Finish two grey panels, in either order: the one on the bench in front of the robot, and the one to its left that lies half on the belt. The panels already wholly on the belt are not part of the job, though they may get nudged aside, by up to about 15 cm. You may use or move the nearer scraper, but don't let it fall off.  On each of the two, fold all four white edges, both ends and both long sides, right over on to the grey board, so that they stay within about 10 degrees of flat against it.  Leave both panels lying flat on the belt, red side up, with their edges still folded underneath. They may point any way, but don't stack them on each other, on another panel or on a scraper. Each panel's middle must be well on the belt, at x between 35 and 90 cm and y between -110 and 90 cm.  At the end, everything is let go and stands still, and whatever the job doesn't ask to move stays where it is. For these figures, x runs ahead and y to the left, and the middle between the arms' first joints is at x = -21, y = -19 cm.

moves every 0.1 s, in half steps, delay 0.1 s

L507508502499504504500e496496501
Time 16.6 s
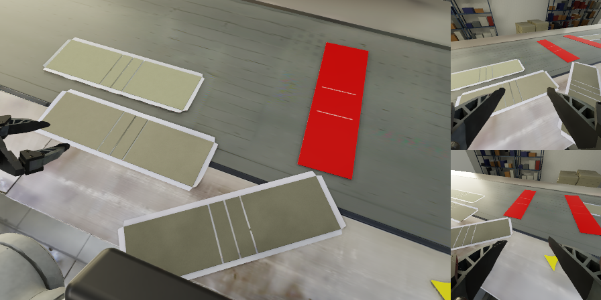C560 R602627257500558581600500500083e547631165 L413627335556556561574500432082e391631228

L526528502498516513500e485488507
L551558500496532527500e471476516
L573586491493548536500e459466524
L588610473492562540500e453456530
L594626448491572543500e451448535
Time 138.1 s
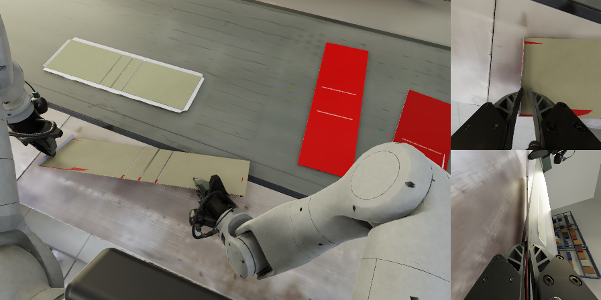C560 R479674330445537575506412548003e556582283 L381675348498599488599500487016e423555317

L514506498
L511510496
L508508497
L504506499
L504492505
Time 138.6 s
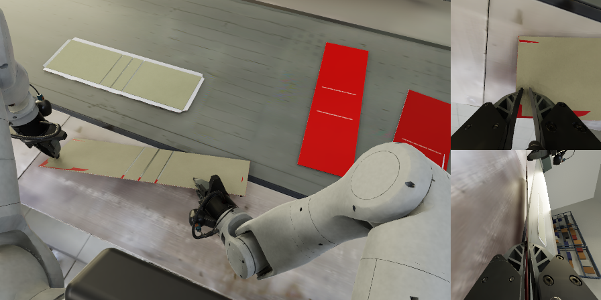C560 R479674330445537575506412548003e556582283 L383677347498599488599500487016e424554317

L504482511
L503474516
L499474517
L499484511
R500494500 L492484507500502500533
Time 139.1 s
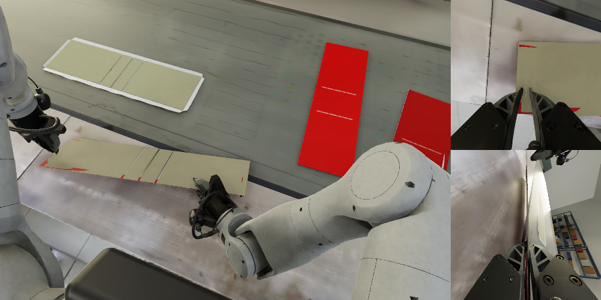C560 R479674330445537575506412548003e556582283 L383673349498599488599500487016e425552317

R500488500 L487478504500500500533
R502484499 L481474506502500499521
R503486501 L484478503
R503482501 L484478503
R503476501 L484476503
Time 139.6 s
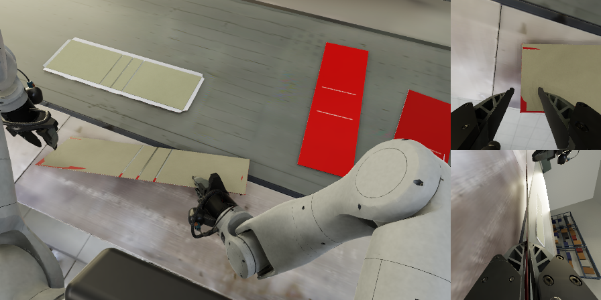C560 R479671330445537575506412548003e557580283 L381668350499599487599500486049e424551316

R502470499 L482474504
R502474499 L484478503
R503486501 L491488503
L496496501
hold
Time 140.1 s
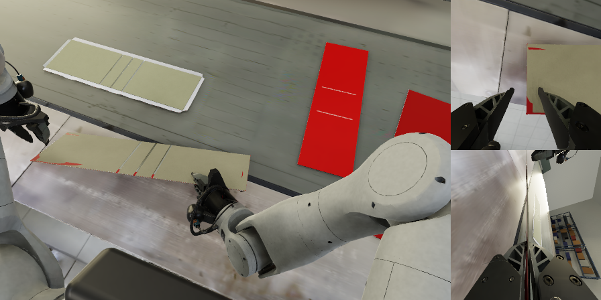C560 R479665330445537575506412548003e558575282 L378663351499599488599500486049e423549314

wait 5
L460474494e483494493
L388426472e453486478
L366414458e444484472
L424452473e469490483
L484488495
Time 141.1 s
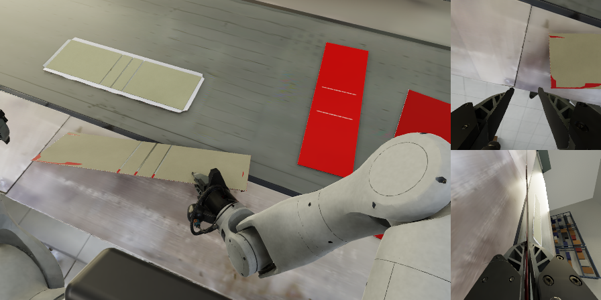C560 R479666330445537575506412548003e558575281 L360651345499599487599500486049e416547311

L503500503
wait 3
R499498504499502503498e502502499
R497490522497510505498e506506498
R496478546493522511498e513512496
R498466564489530518498e519518494
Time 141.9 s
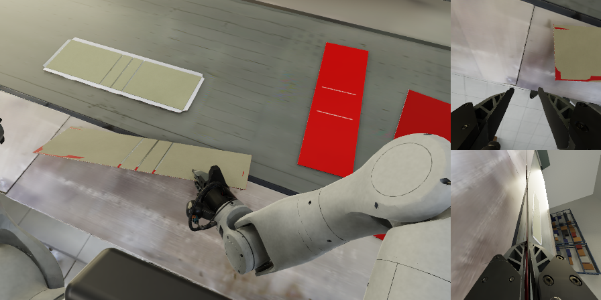C560 R479664333449538577511414549003e559575281 L359650345499599488599500487049e415547310

R502458575485538524498e524522490
R507452580480542530498e526526489
R511446578476544535498e529528486
R518442574473544538498e530528484
R519440565469540542498e530528484
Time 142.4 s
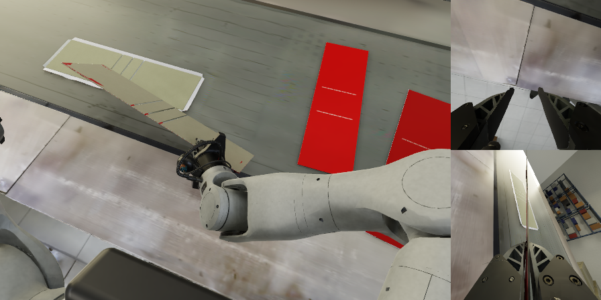C560 R482654351469544584549431554003e566580278 L359650345499599488599500487049e415547310

R518440555468536544498e530526482
R519440544471532545498e528526482
R516442535474526542498e523522482
R513448525478520537498e520518485
R510458518485512530498e516514486
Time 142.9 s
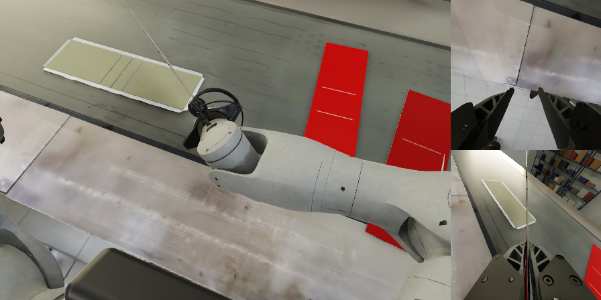C560 R487640362474557578582471549003e572586274 L359650345499599488599500487049e415547310

R506476511491506518498e510510492
R504492505496504508498e503506497
hold
hold
hold
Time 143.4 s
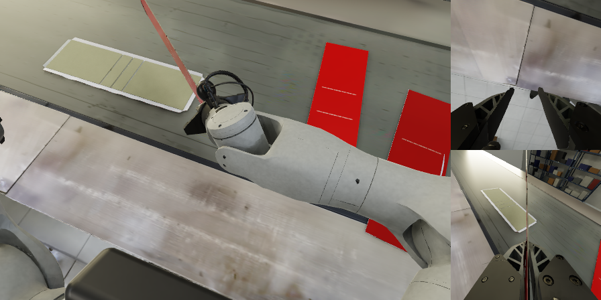C560 R488636364471558576587483547003e574588272 L359650345499599488599500487049e415547310

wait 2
R497506505496502508498e500510500
R490518514487510530498e499536498
R486536528475520559498e497568492
R494550544469530584498e496596482
R522560560466542595498e493614471
R559574571467552597498e486618458
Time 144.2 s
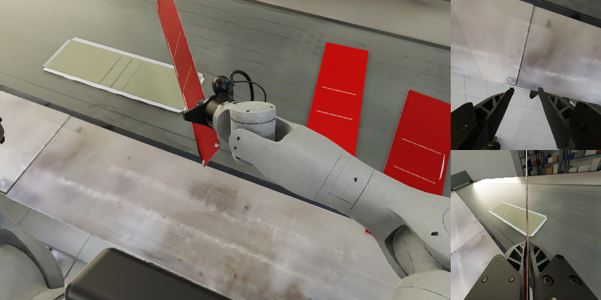C560 R485642370455553572589534531003e574602270 L359650345499599488599500487049e415547310

R594590568471560592498e484612451
R619606554474562576498e482596447
R614602532480552555498e484574453
R578570514490532533498e489544468
R533530504496514514498e496518487
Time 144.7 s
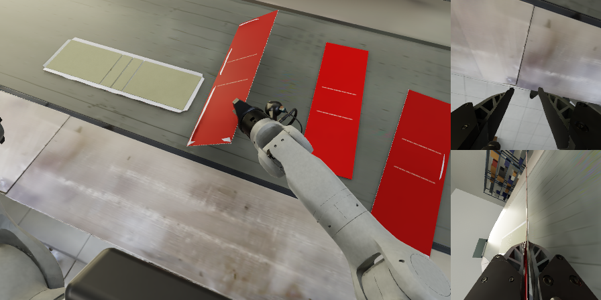C560 R509663384461539584550585484003e570625259 L359650345499599488599500487049e415547310

R504504501
R496496499
R494496500
R496498499
R496498499
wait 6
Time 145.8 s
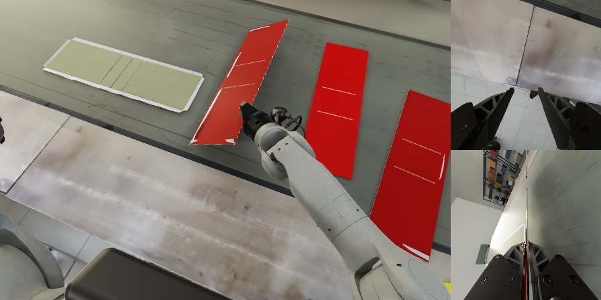C560 R511665384463538585546587481003e570627258 L359650345499599488599500487049e415547310

R500512500501498502498
R502524499504498505498
R509536497502502506498
R509538497499502504498
R506524498
R506524498501500502498
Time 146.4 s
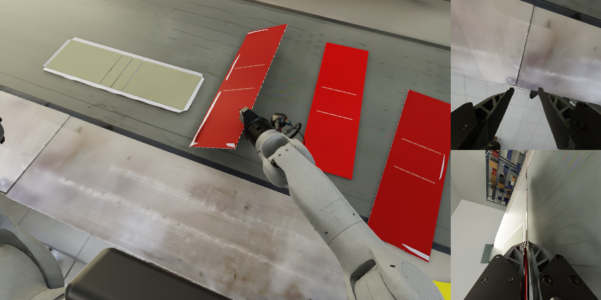C560 R512670384461535585542589483003e568629257 L359650345499599488599500487049e415547310

R504528499501500504498
R508538497501500504498
R506526498
R506516498
R502504499
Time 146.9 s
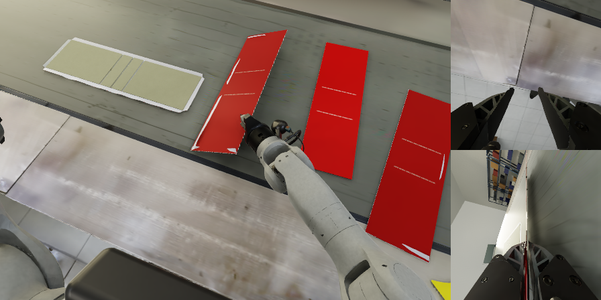C560 R512676384460532586540590485003e566631256 L359650345499599488599500487049e415547310

R502502499500500500540 L500500500500500500533
R502504499500500500540 L500500500500500500533
R502504499498500501540 L500500500500500500520
R502504499498500501538
R503502501500502500525
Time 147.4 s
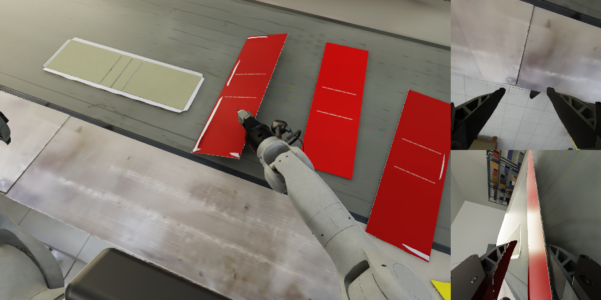C560 R512676384460532586539591485045e566631256 L359650345499599488599500487081e415547310

R503500501500502500511
hold
hold
hold
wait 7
R500508500496500489500
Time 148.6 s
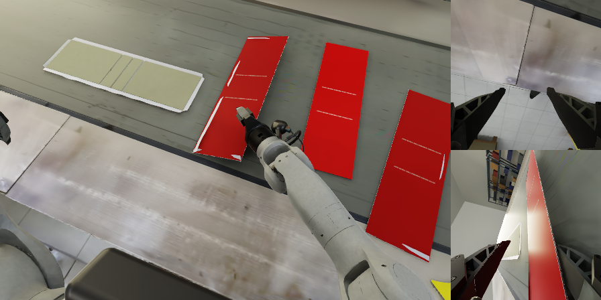C560 R512676384460532586539591484070e566631256 L359650345499599488599500487082e415547310

R500518500491500478500
R496514501491498473500
R495510504491498473500
R497514503491498473500
R495512504491498473500
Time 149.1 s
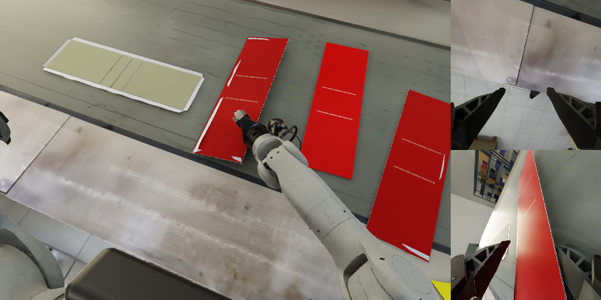C560 R513681383468547582556579476070e566629259 L359650345499599488599500487082e415547310

R508506497495498485500
R519498494
R521500493
R515500493
R515500493
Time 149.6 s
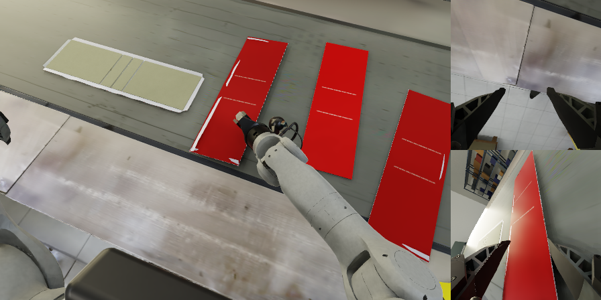C560 R516682382472552581563573475070e567627260 L359650345499599488599500487082e415547310

R517502494
R513496494
R512492492
R511494494
R505490496
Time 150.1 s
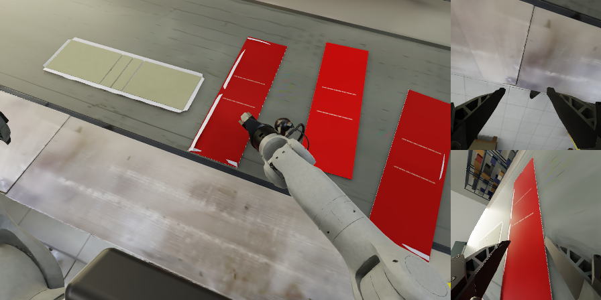C560 R520681381472552581563573475070e570626258 L359650345499599488599500487082e415547310

R504486499
R502484499
R503484501
R502486499
R504488501
